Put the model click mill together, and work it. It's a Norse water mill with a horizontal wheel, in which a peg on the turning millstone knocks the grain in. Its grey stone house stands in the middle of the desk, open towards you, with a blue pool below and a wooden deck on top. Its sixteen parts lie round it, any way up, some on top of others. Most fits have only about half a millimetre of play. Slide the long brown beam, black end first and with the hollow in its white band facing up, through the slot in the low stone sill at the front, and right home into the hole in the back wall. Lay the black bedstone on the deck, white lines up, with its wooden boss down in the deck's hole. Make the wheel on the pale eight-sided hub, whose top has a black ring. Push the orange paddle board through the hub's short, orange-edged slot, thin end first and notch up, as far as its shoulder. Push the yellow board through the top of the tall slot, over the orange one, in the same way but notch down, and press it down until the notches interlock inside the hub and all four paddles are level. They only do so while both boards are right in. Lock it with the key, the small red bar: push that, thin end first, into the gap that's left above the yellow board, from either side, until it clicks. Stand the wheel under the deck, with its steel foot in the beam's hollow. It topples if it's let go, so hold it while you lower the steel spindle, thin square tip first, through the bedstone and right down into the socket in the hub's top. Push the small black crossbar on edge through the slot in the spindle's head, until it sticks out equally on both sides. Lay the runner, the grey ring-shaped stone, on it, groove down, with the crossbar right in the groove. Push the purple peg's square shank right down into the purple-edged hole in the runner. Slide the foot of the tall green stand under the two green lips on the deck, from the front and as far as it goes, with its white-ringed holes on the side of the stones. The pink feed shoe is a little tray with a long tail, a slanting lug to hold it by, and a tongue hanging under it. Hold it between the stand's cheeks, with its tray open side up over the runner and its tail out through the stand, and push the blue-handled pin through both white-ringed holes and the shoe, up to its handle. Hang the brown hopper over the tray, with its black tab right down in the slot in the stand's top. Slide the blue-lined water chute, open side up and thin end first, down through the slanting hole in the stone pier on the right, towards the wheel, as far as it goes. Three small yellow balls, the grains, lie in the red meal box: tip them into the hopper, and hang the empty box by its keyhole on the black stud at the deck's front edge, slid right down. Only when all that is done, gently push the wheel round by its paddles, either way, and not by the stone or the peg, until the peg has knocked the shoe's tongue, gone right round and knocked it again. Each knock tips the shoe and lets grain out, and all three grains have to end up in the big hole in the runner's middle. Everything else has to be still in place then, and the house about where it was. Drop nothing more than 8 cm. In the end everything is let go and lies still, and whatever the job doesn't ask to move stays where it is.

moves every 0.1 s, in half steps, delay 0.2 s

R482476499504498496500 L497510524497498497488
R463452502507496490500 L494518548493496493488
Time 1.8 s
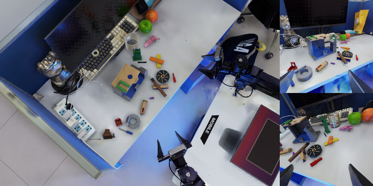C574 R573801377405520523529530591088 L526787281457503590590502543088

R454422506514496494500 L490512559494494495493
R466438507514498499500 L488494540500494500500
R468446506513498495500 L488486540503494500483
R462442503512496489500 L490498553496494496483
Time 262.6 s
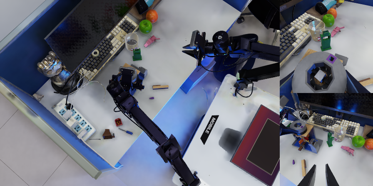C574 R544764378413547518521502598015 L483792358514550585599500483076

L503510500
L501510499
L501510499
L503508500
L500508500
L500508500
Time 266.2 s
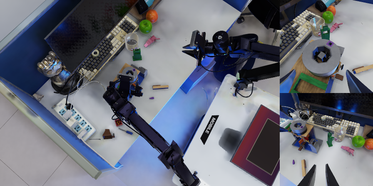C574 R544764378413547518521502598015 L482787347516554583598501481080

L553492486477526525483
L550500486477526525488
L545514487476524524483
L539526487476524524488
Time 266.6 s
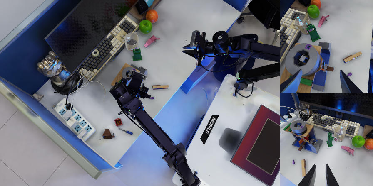C574 R544764378413547518521502598015 L493782344520566572592512463058

L533534487476524524483
L529534489476526524488
L526534492476526524491
L525536490476526524500
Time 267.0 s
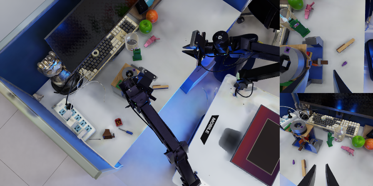C574 R544764378413547518521502598015 L500786342519580558583519447037

L522538490476524524500
L519538491476524524500
L518538492476524524500
L517538491476526524500
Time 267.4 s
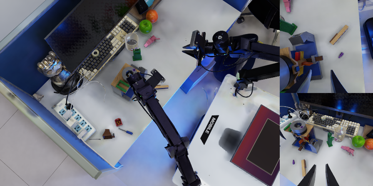C574 R544764378413547518521502598015 L505793341514590541569521431031

L517538491476526524500
L515538492476524524500
L515540492476524524500
L517542491474524525500
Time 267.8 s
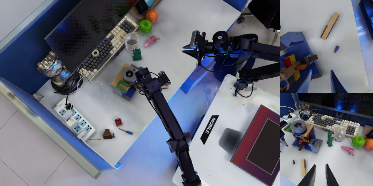C574 R544764378413547518521502598015 L508800340505597525553519417031

L515544489474526525500
L514546491474526525500
L514548491477524525500
L514544494480522522500
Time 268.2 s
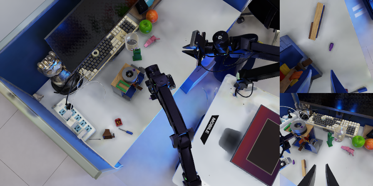C574 R544764378413547518521502598015 L512808339492599510536512407031

L508530497485514516500
L501524499491510510500
L501526496493506507500
L500526497493506507500
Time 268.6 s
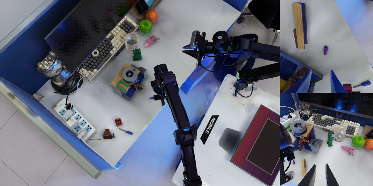C574 R544764378413547518521502598015 L515815338481598500522505403031

L503520500495506506500
L503518500496504504500
L503518497496504504500
L501518499496504504500
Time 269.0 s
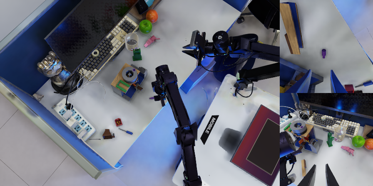C574 R544764378413547518521502598015 L515819338477597498519502402031

L501516499496504504500
L501512499
L500506497
hold
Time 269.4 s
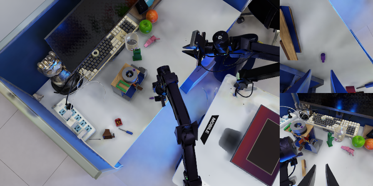C574 R544764378413547518521502598015 L515821338475597497516501401031

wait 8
L494518497
L489530498
L487526502
L489520503
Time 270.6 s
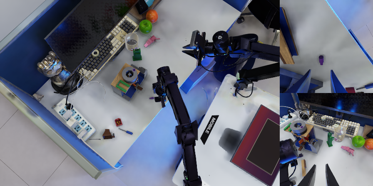C574 R544764378413547518521502598015 L515824337475597495516499401031

L492520503
L493518502
L494516503
L494510503
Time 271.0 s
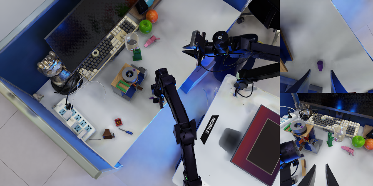C574 R544764378413547518521502598015 L513829337475597495516499401031

L496512502
L494514500
L494514500
L496508502
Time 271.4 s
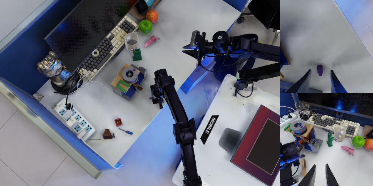C574 R544764378413547518521502598015 L513831337475597495516499401031

L497502503
L497500503500500500469
L497500503500500500470
L499500501500500500484
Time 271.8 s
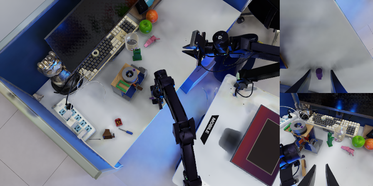C574 R544764378413547518521502598015 L513832337475597496516500401024

L499498501500500500492
L500500500500500500492
L500500500500500500492
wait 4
L500480500
L500460500
L496446504510490498492
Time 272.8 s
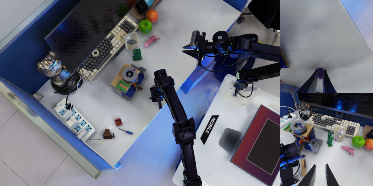C574 R544764378413547518521502598015 L512832337474597496516500401009

L493440507520480493491
L494440513528474490492
L491444513532472489492
L494452516533472490492
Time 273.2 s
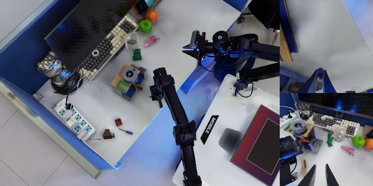C574 R544764378413547518521502598015 L512824338477597500522505403009

L494454519533470490492
L495454520535470488492
L494456519535470488492
L492456520535472488492
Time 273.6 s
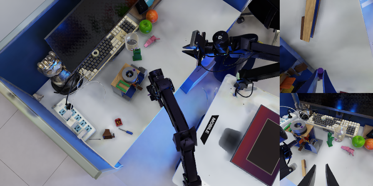C574 R544764378413547518521502598015 L510816339481597514540520411009

L491456519536472490492
L492456520536470490491
L493456523536470490491
L493456523536472490492
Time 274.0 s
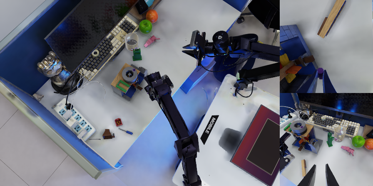C574 R544764378413547518521502598015 L508810340484594529557533425009

L492456520536472490492
L491454522538472488491
L491454522538470488491
L491454522538470488491
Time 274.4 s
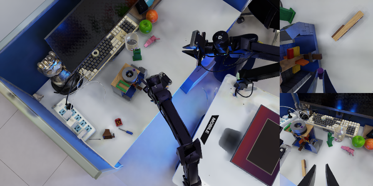C574 R544764378413547518521502598015 L507805342482589543571542443009

L491454522536470490492
L488452522538472491492
L487452520538472491491
L488450522538472491491
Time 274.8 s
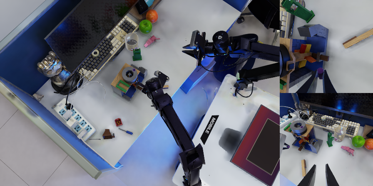C574 R544764378413547518521502598015 L505799344478580555583545466010

L490450523538472491491
L488450522538470491491
L487450520539470490491
L485450522539470490491
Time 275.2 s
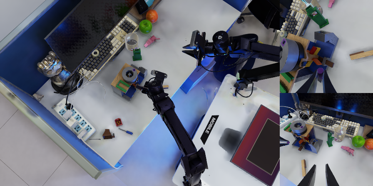C574 R544764378413547518521502598015 L504794346472570565589545490009

L484448521538470491491
L483448522538470491491
L481448521539470492491
L480450522541470491491
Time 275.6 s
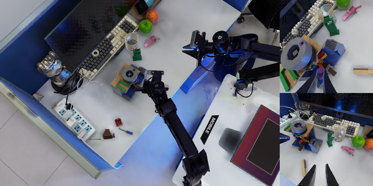C574 R544764378413547518521502598015 L502789349463559572591538515010

L480450522539470490491
L477452525539470490491
L473458527538470491491
L469464531538470491491
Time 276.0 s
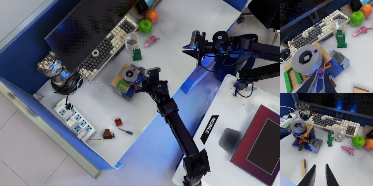C574 R544764378413547518521502598015 L498783352452547574588527539010

L466466531539470492491
L467474530536474493491
L472478528534478493491
L474480525529482494491
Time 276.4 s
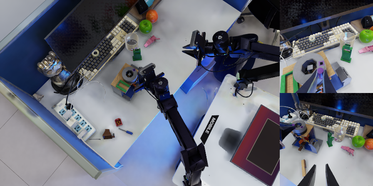C574 R544764378413547518521502598015 L493781357442537572580514558010

L480482522525484496491
L487480515520490499491
L491484510514494499491
L489486509513494501491
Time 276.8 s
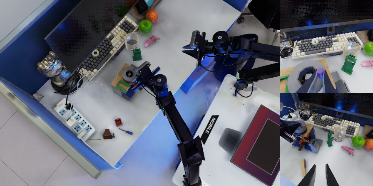C574 R544764378413547518521502598015 L489782361435531570574503567010

L490488508511494502491
L493490505509496502491
L494492503509498502491
L497496503507500501491
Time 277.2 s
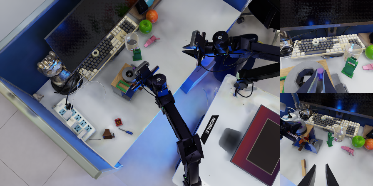C574 R544764378413547518521502598015 L488784362433529569572501569010

L497494503507500501491
L499488504507500501491
L499486504507498501491
L497486503507498501491
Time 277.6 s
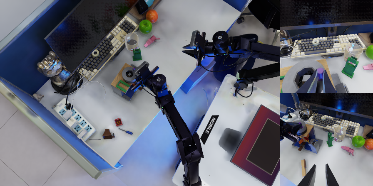C574 R544764378413547518521502598015 L488785362433529569572501570010

L497486503507500501491
L497484503507500501491
L499488501
L499492501
L500494500
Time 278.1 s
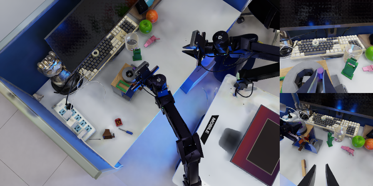C574 R544764378413547518521502598015 L488784362433528569572500570010

L500496500
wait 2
L501498501500504503491
L503498500500508506491
L503498500499508504491
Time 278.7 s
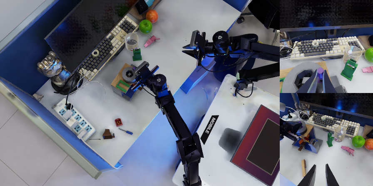C574 R544764378413547518521502598015 L488783363433527569572499570010

L503496500
L503494500
L500496500
L503496500
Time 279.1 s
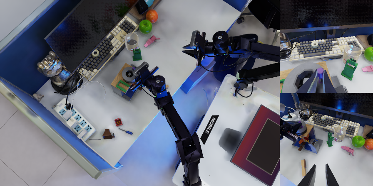C574 R544764378413547518521502598015 L487784362434526571573500568010

hold
hold
hold
hold
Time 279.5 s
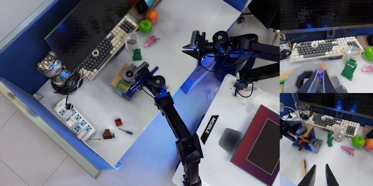C574 R544764378413547518521502598015 L487783362435525571574500567010

L503504503
L506508503503498500491
L504510504
L501512501
L497518500
L497520500
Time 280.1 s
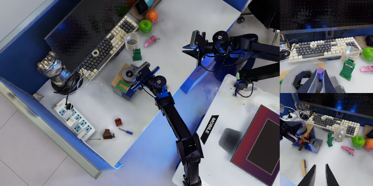C574 R544764378413547518521502598015 L488783363435524572574500567010

L497540497491500498491
L500556494486500495491
L501552496488500495491
L500554494488498495491
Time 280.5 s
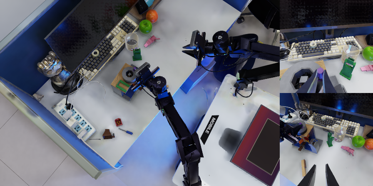C574 R544764378413547518521502598015 L489785363435524572574500567010

L502574491481500491491
L504590487474500490491
L505590488473500489491
L505588488473500489491
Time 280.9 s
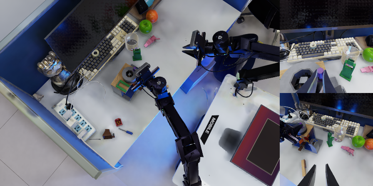C574 R544764378413547518521502598015 L488785363435522572574499567010

L505586488473500489491
L502552491484500494491
L498518496494498497491
L498524496493498496491
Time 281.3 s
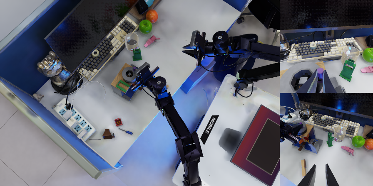C574 R544764378413547518521502598015 L488785363435522572574499567010

L500530494490498496491
L500530494490498496491
L500530494490498496491
L501530496491500495491
L500530497491500495491
L500528497490500496491
L500528494491498498491
L501526496493500496491
L500524497493500496491
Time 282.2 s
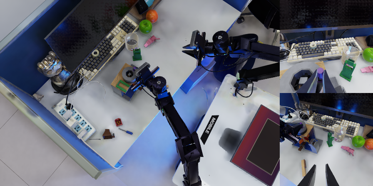C574 R544764378413547518521502598015 L488785363435523572574499567010

L500520497494500497491
L500520497494500497491
L500518497
L500518497
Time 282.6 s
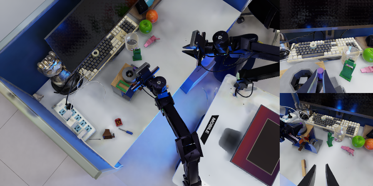C574 R544764378413547518521502598015 L488785363435523572574499567010

L500520497
L500518497
L500518497
L500518497
L500518497
L500518497
L498512496
L498504496
L498498496
L497490497497500500491
L497484497
L499476499
L499478499
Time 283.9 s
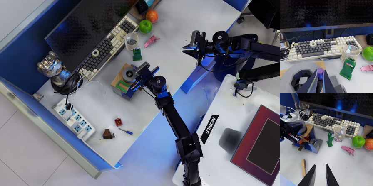C574 R544764378413547518521502598015 L488785363435525572574500567010

L499482499
L499472504509500505491
L497464506512500505491
L497464506512500505491
